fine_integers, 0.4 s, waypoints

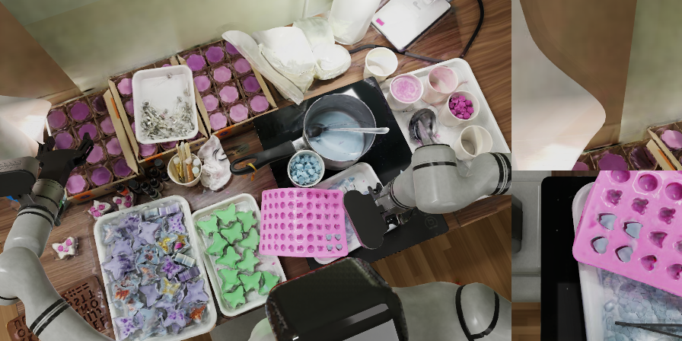R 175 -222 78, 0 -1 -100, 100 0 0, 11. L 523 309 136, 78 -24 -58, -28 -96 3, 66. Camera 133 59 1008, 22 -9 -97, -37 -93 0
17505,-22221,7838,22234,22142,-81,1101,52263,30942,13605,26350,-3607,13604,6557

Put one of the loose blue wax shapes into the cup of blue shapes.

17447,-22190,12451,22243,22147,-96,180,52263,30942,13605,26350,-3607,13604,6560
